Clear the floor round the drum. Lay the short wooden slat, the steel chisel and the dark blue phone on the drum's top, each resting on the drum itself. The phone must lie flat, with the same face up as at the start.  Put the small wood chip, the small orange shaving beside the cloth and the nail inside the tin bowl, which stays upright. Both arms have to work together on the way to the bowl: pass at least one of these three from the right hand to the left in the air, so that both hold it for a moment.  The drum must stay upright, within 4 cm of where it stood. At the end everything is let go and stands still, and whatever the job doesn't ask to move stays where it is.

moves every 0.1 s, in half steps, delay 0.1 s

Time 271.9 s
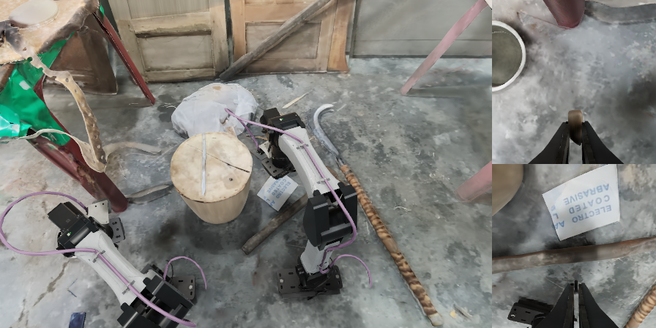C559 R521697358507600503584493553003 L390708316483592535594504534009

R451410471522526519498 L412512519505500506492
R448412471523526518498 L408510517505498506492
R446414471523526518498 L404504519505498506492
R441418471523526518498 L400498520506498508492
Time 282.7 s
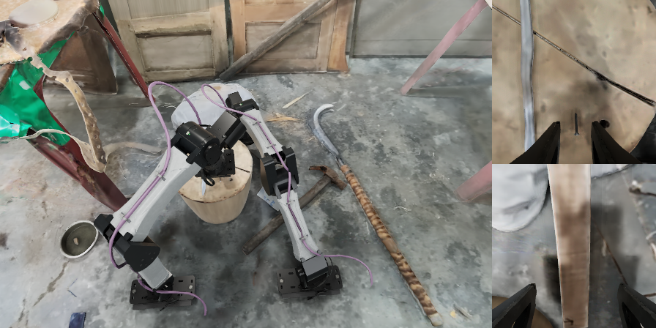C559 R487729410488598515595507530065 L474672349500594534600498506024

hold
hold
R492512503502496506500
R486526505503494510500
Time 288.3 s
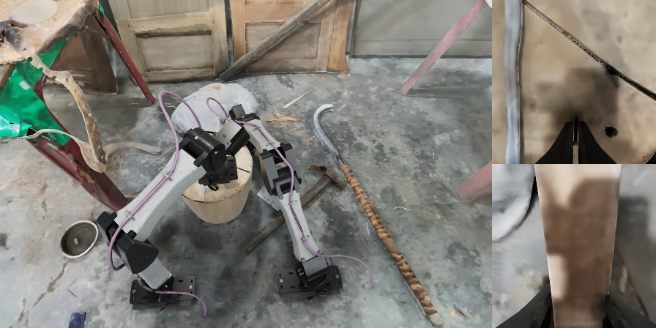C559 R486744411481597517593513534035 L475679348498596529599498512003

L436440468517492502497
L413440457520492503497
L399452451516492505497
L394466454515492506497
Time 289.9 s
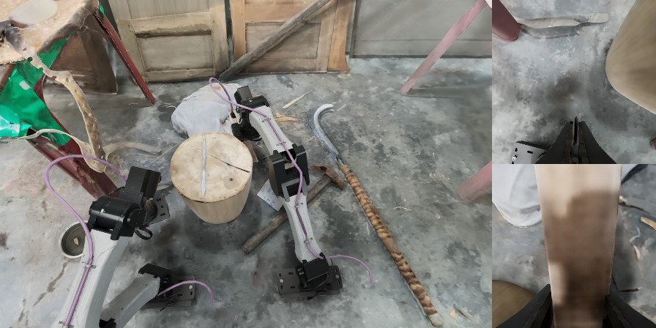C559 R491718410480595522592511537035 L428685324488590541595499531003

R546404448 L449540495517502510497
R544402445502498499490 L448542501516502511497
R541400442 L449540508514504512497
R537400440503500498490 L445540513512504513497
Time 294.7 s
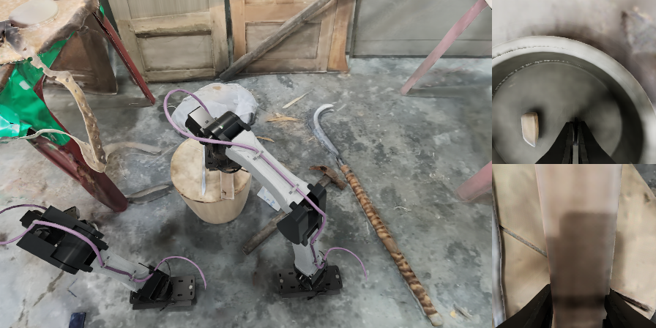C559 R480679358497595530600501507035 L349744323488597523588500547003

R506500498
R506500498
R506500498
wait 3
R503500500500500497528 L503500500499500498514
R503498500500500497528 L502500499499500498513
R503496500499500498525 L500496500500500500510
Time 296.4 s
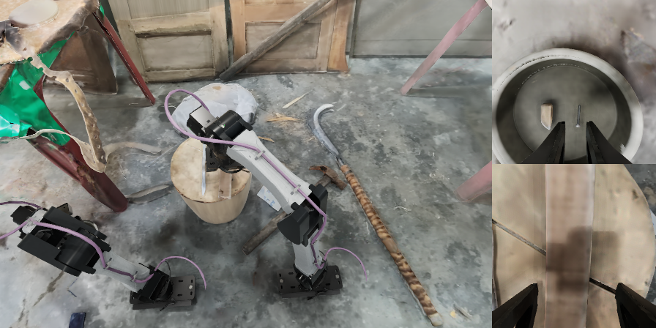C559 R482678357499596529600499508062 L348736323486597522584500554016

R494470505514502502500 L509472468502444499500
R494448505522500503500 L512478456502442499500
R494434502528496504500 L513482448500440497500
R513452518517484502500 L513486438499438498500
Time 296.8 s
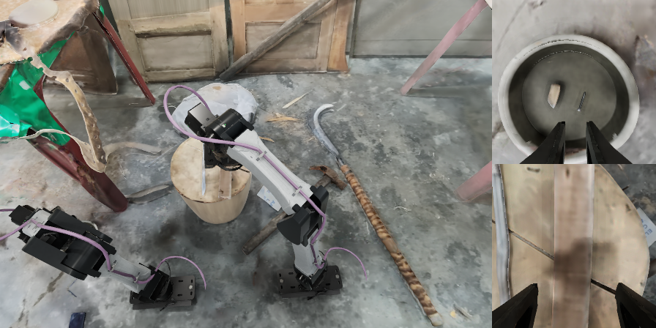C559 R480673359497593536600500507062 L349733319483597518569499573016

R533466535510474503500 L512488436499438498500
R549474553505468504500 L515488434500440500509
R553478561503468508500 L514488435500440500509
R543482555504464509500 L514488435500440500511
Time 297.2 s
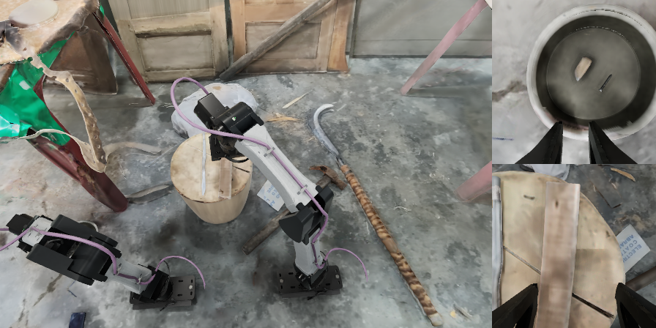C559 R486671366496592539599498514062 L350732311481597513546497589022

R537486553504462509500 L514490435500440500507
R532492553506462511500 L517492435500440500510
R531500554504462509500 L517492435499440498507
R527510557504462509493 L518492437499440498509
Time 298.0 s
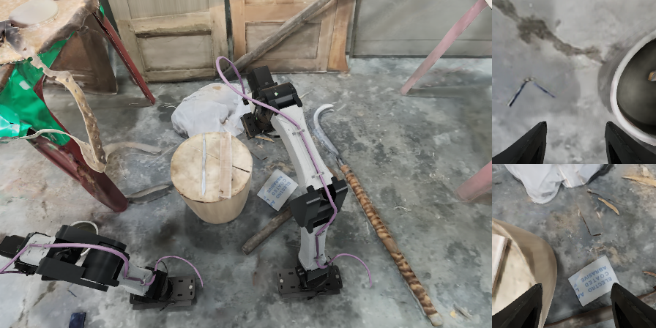C559 R505673386484591538593500537054 L352731293478598501491497600047

R509558558500460507500 L519494436497442500507
R508562554500460507495 L522494436497442500509
R505564554502460506500 L524494435497442500506
R505568551500462507495 L527494435497440500510
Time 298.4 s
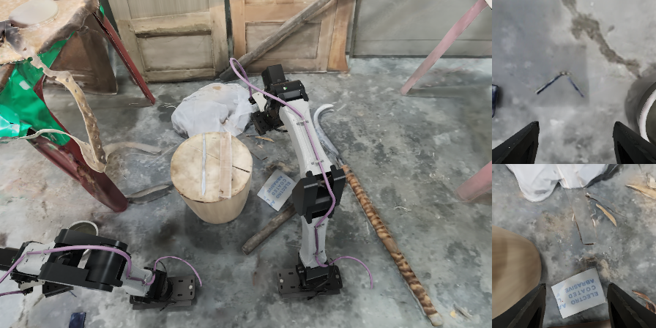C559 R510682395479592534586501550048 L353730284479598496464497593059

R506570548500462507500 L527496435497440500507
R505572546502462509495 L528496437496442498509
R505572544503464508500 L528496437496442498506
R504574542503464508495 L528494437496442498506
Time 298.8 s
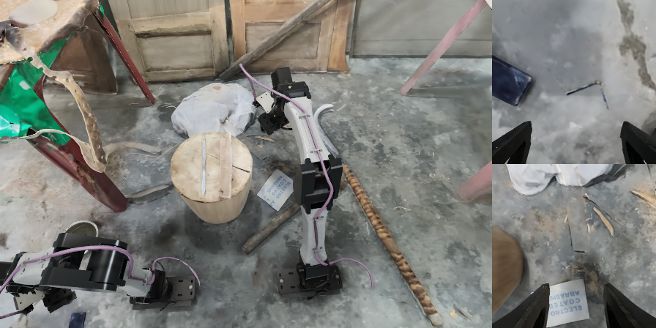C559 R514693403475592530578501562042 L355730275483598491439497579071

R504576542503464508500 L528494437497442500500
R504578542502464509500 L526492438496442501500
R505576541502464509500 L523492438494442499500
R507568542504466509500 L525492439494442499500
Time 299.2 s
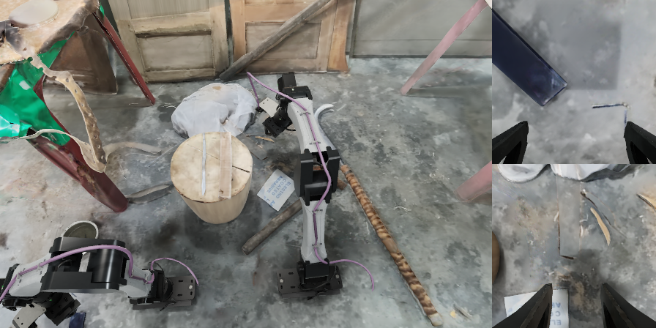C559 R518706409471593525569502572038 L358730267487598487420498560075

R505560544508466511500 L522490439494442499500
R505558544510466510500 L522492439494442499500
R507560542510466510500 L522494439496442498500
R499540528507474510500 L519498456495458496500
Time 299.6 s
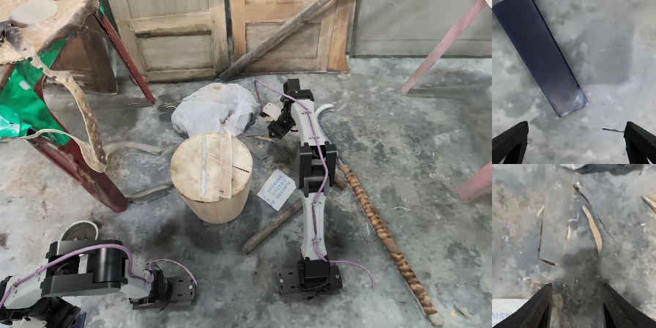C559 R521717416468592522559501581038 L360729258491598483406497535075

R497538522506476511500 L520498460496462495500
R496532521506478511500 L519498466496464495500
R496532521506478511500 L520498463496464495500
R499536516503480510500 L519498466496468495500
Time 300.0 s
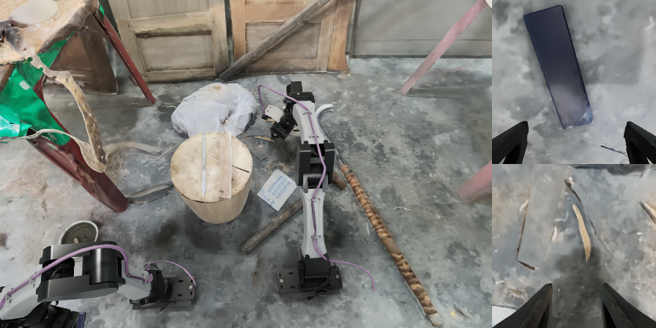C559 R524724421466592522551498586038 L362729252494598482401497517075

R497534510501482512500 L518498471496472495500
R495528506501486512500 L518498474495476496500
R491522502500486513500 L518498477495480496500
R490514500498488511500 L517498482496484495500
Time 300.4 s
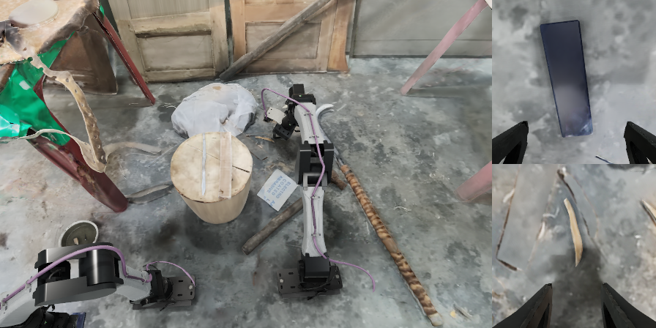C559 R526729423465591521546497589038 L362729249496598482400497505075

R488514501500490510500 L517498482495484494500
R490516497498490511500 L514498482495484494500
R492520496497490512500 L516498481496484495500
R492524496496492511500 L518500481496484495500
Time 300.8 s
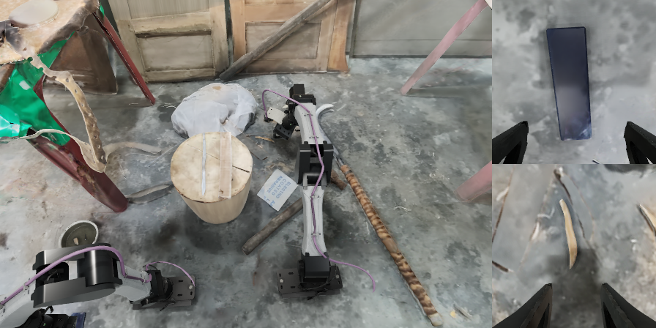C559 R526731425464591522543495590038 L363729247498598481400497498075

R491520494496492511500 L518500484496488495500
R487512490496494511500 L516498491496492495500
R486504491496494511500 L514500492495494494500
R486502491497496512500 L514498492495496494500
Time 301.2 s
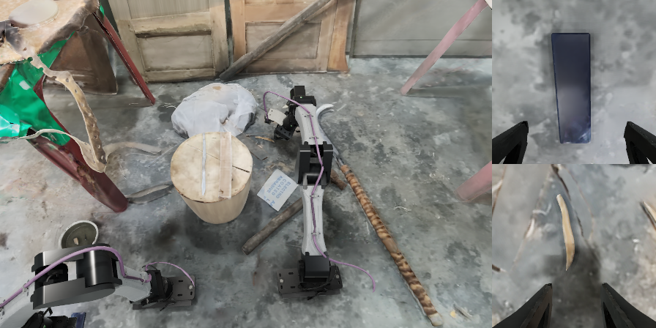C559 R527733426464591521542495591038 L363729246498598481400497495075

R486502491497496512500 L514498492496496495500
R487504490496496511500 L511498494496496495500
R489504488494496509500 L509498496
R493506490495498506500 L505498496
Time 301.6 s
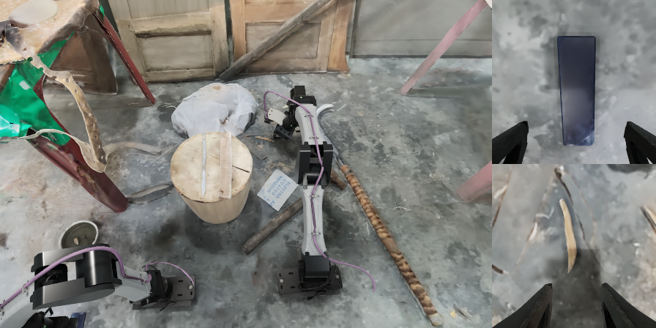C559 R525732426461590521541496591038 L364729246501598480400499493075

R495506494
R499506498
R502506499
hold
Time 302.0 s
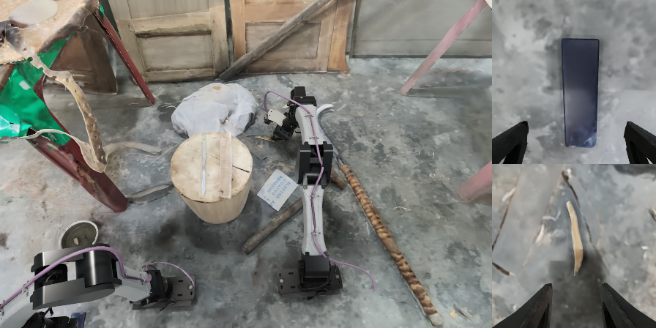C559 R525733425459589519540499592038 L365728245502598479400500493075

R502494503
R501492504
R501494504
R500496503
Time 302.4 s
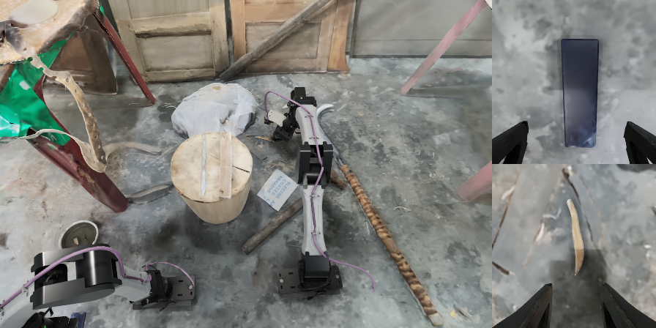C559 R525734425459589519540500591038 L365728245501598479400500493075

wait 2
R494512502502498499500 L496518501
R488526504 L493536500
R482540503 L493558500
R482544506500496500500 L497568502
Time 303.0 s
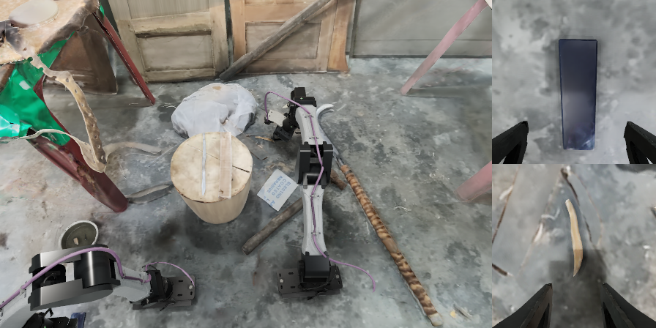C559 R525735425459589519540499591038 L364730245502598479400500493075

R482534506 L500554503
R478532507 L496546501
R476526508 L493540500499500506500
R476520508 L496538501
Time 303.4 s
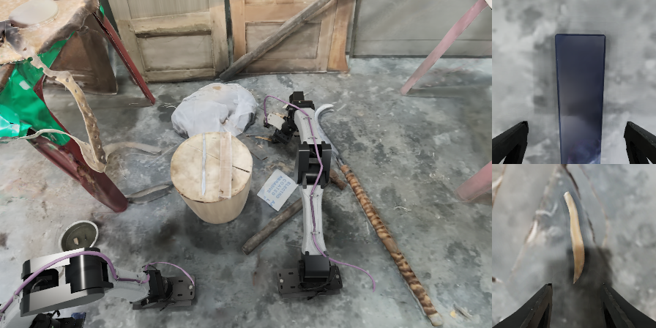C559 R524740425459589518540500592038 L364738245502598480400501493075

R478522507 L500536503
R481524504 L500532503
R482526503 L502530503
R483522500 L502526503
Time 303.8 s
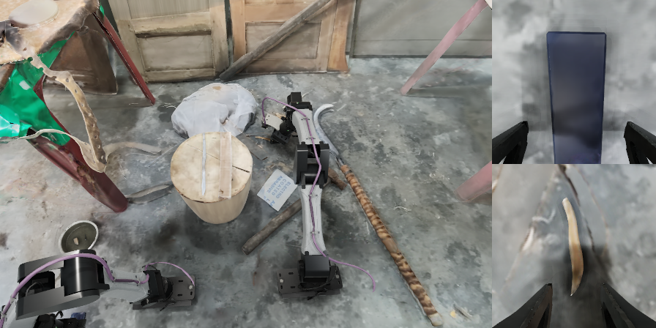C559 R523741426458589519539499592038 L364742245502598479400500493075

R483526498 L502524503
R480528497 L504526505
R480532497 L506530505
R483530498 L506526505
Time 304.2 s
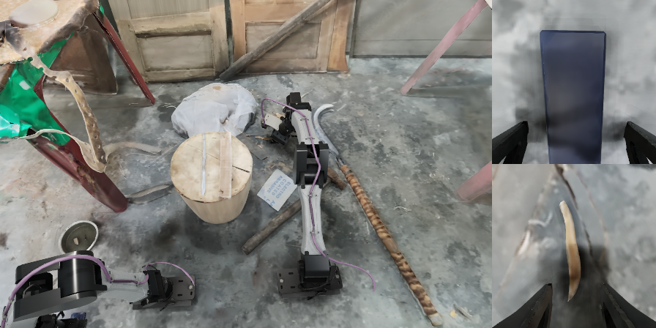C559 R522742427458589520539498592038 L363744245501598479400499493075

R485524496 L506520505
R488516497 L505518504
R489512498 L505518504
R489512498 L506518505
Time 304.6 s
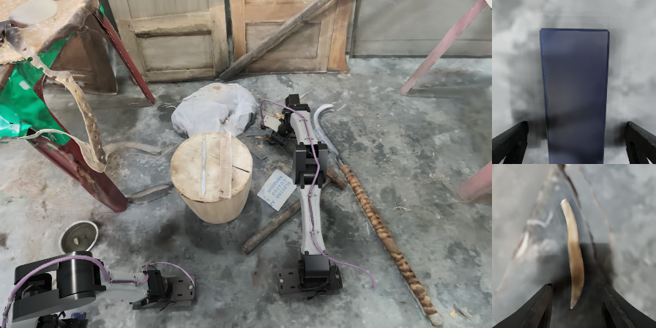C559 R521744427458589519539499592038 L364745245501598479400500493075

R489512498 L506518505
R490512497 L506518505
R494512495 L506518505
R496512495 L506518505
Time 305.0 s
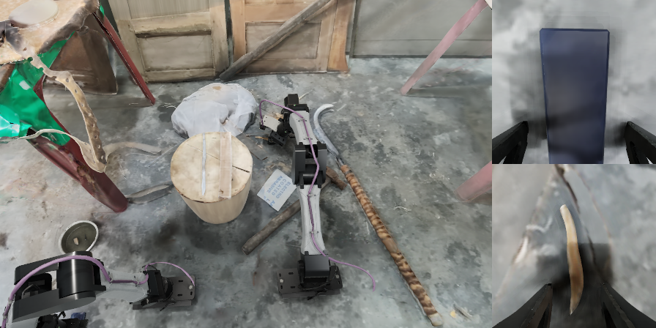C559 R520744427458589519539498592038 L364745245501598479400500493075

R498512494 L506518505
R498510494498500497462 L506518505500500500460
R498512494498500497462 L506518505500500500460
R500510497499500496485 L505518506502500499460
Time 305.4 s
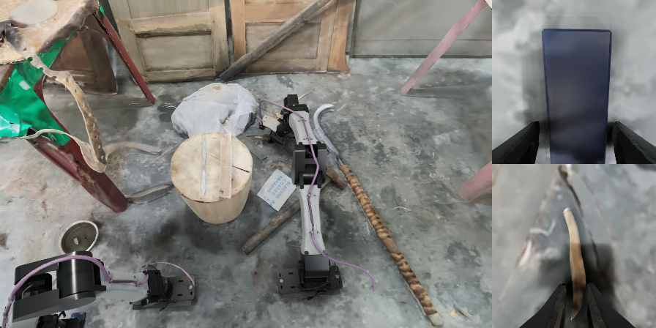C559 R519744427457588519539499592014 L364745244501598479400500492050

R506510498498500494489 L505518506503502500460
R506510498498500494489 L505518506502502499460
R506510498498500494489 L505518506503502500460
R506510498 L506518508
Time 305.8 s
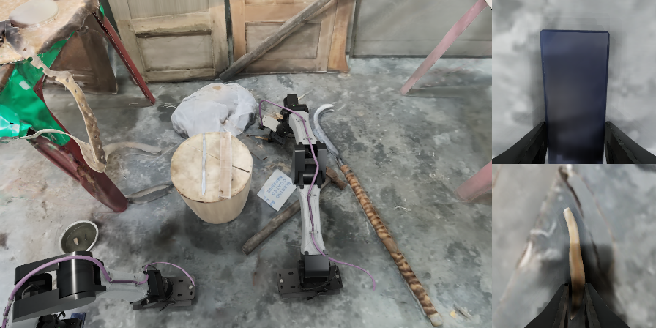C559 R519744427456588519539500592012 L364745244501598479400500492043

R506510498 L505518506
R506510498 L508518507
R506510498498500494490 L508518507
R506510498 L508518507
R506510498 L508518507
R506510498 L508518507
R506510498 L508518507
R506510498 L508500507
R506510498 L508482507
R506510498 L506464508501512502490
R506510498498500494490 L505446506500526503490
R506510498 L505432514496540505490
R506510498 L506428521496550508490
R506510498 L516432538496556505490
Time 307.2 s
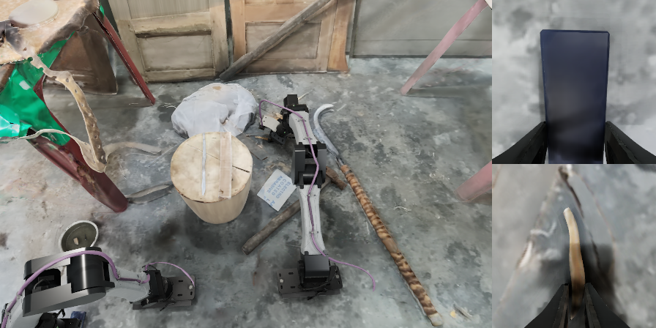C559 R519744427456588519539500592012 L365738245498597478400499502043

R506510498 L529440553497560502490
R506510498 L541450569497562500490
R506510498 L548456574499562498490
R506510498498500494490 L549460576499560498490
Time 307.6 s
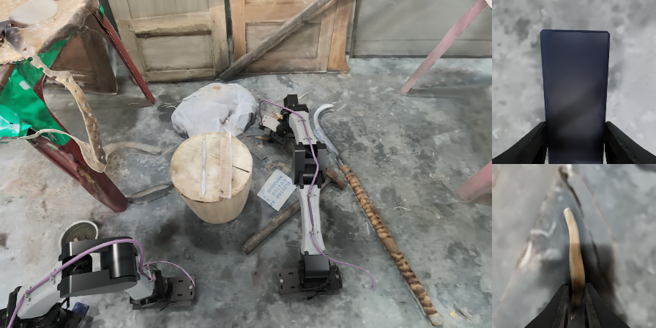C559 R519744427456588519539500592012 L368728251489596476404496528043

R506510498 L550464577499556498490
R506510498498500494490 L551470579499554498490
R506510498 L553474578499554498490
R506510498 L556476575500554500490
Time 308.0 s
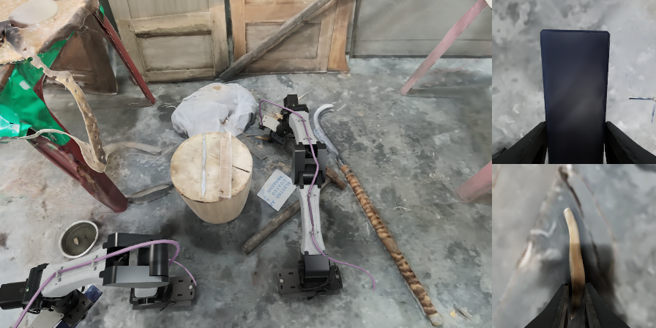C559 R519744427456588519539500592012 L376720264481596479418496557043

R506510498 L555476574500552500490
R506510498 L555474574500552500490
R506510498 L554474572502552499490
R514494495 L554472569503552500490
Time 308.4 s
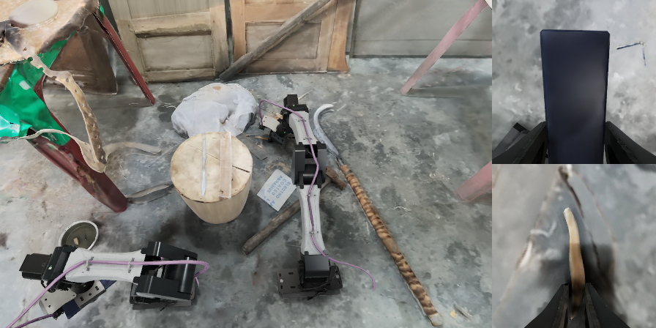C559 R519744427456588519539500592012 L383715275476596484434496575043

R521478492 L552466566502552503490
R529452486499508498490 L548456564504552505490
R538428481497514502490 L545450561505550506490
R538404467492522506490 L546450555508548507490
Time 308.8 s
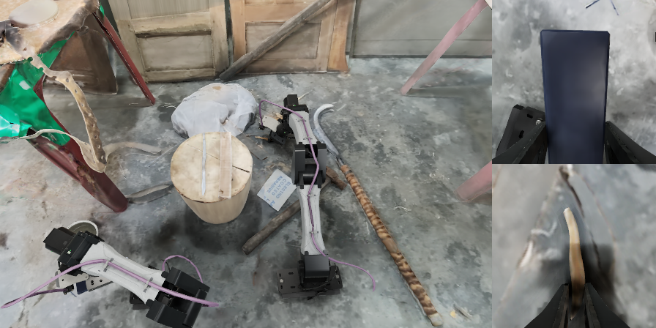C559 R519744426456588518539501592012 L391710286472596492460496592043

R532380469496528511490 L548452551508546507490
R520364463498530514490 L549452546506546505490
R507356462502530516490 L547450543508546507490
R496360461503528518490 L546450538509544506490
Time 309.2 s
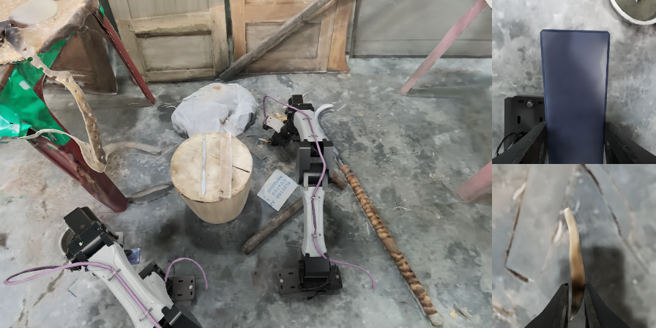C559 R522735416456589514551512585012 L400702296469595506493491599043

R489372458502528519490 L543454535509544506490
R488382457502526519490 L544454532509544506490
R487386455502526519490 L541454532512544506490
R484386452502526519490 L541454532512544506490
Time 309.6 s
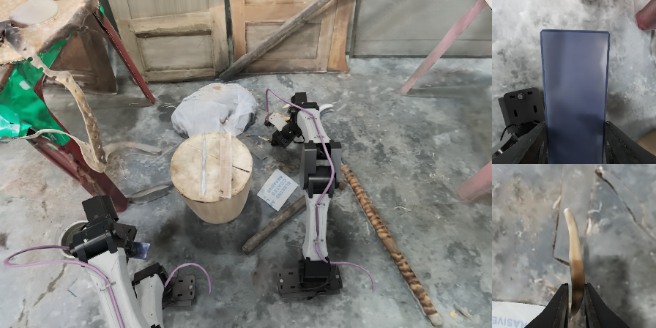C559 R521725408453587515560518578012 L407696301471594516517489598043

R481382452503526518490 L541456532514544505490
R479382451504526519490 L543456535514546505490
R477384450504524519490 L542454536512546503490
R478386447504524519490 L544452539512546503490
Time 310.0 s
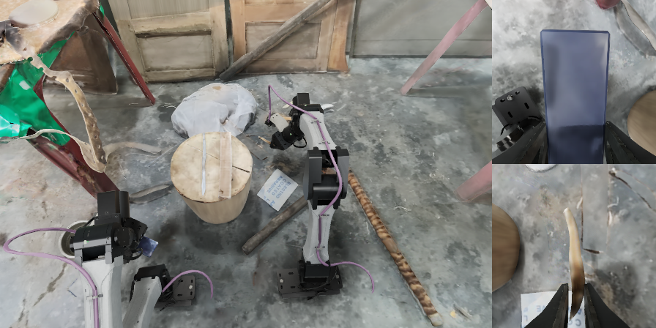C559 R519714399450585518568526569012 L415689305476593528543485589043

R479390446503526520490 L545450544512546503490
R479392446503526520490 L551448549511548502490
R479392446503526520490 L552446553511546502490
R480392443503524520490 L553446558510544503490
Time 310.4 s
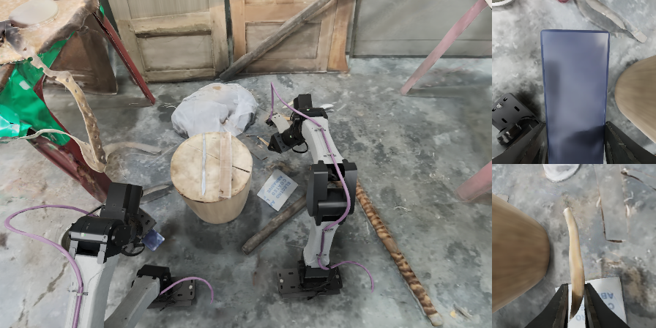C559 R516703389447582521574533559012 L423681311484592536565483574043

R480394440503524520490 L555448561510544503490
R479398436500524520490 L555450564507542502490
R480402433498526521490 L555452567505540504490
R477406430497526520490 L555454571505538504490
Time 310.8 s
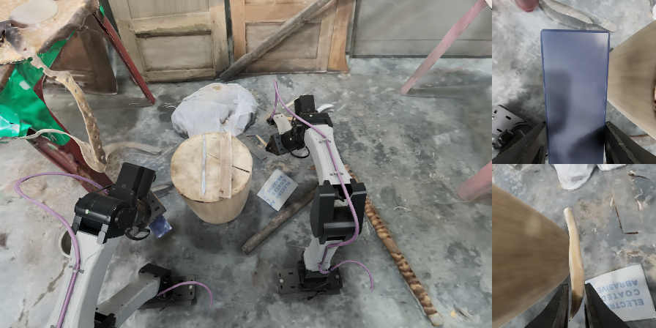C559 R513692380444579527578539549012 L430674320490592538579484560043

R478410427497526520490 L557460573504538502490
R477414425497524520490 L556468575504536502490
R475418424497524520490 L555468577503536500490
R473424423496524521490 L554474582503536500490
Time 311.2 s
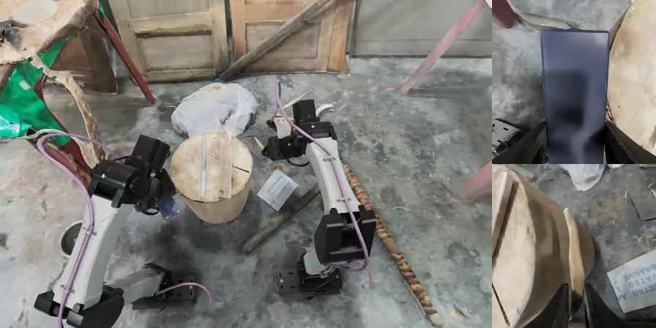C559 R509683369442575531580546538012 L437669332492593536587489547043

R471428422496526521490 L553482585501536502490
R470432423494526519490 L549494586500536503490
R471436424496526518490 L547498587500538503490
R473442428496528518490 L542506583497538502490
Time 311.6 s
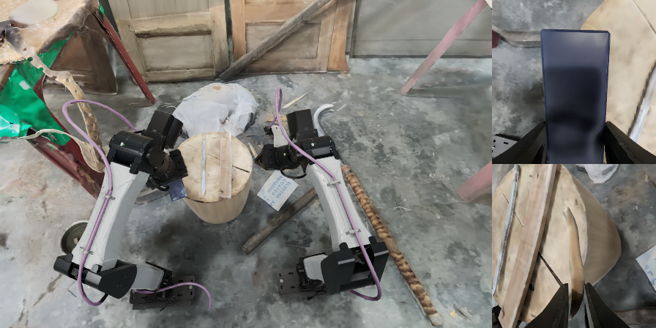C559 R502675357438572532579555528012 L444668345494595532594494534043

R475448429496530518490 L535514581497540502490
R478452437498530517490 L525522561494540502490
R480452450500528517490 L519522543494538502490
R488456467504526515490 L517516530497534500490
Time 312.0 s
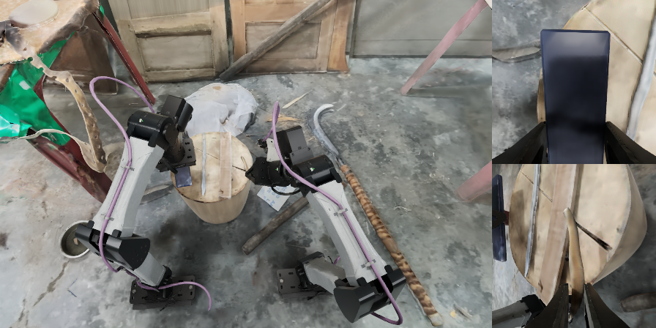C559 R496671343436570532576562517012 L447673355495597525598500519043

R492458479505524514490 L517512520500526497490
R496460485507522512490 L515510516504518495490
R499460488508518511490 L514512515504512495490
R501460492510516510490 L512514513504508495490
